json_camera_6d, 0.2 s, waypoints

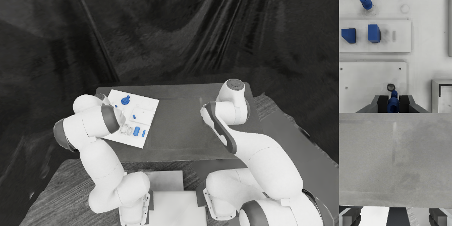R 257 16 986, 0 46 89, 100 -5 3, 78. L -383 54 1269, 2 48 88, 96 22 -14, 11. Camera 1197, -1 -47 -88
{"right": {"position": [0.257, 0.016, 0.986], "rotation": [-0.060, -0.888, 0.455, 0.998, -0.052, 0.030], "gripper": 0.078}, "left": {"position": [-0.383, 0.054, 1.269], "rotation": [0.264, -0.847, 0.462, 0.964, 0.224, -0.141], "gripper": 0.011}}

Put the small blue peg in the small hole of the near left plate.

{"right": {"position": [0.257, 0.016, 0.986], "rotation": [-0.059, -0.888, 0.455, 0.998, -0.052, 0.030], "gripper": 0.078}, "left": {"position": [-0.387, 0.055, 1.277], "rotation": [0.260, -0.853, 0.452, 0.966, 0.225, -0.131], "gripper": 0.000}}
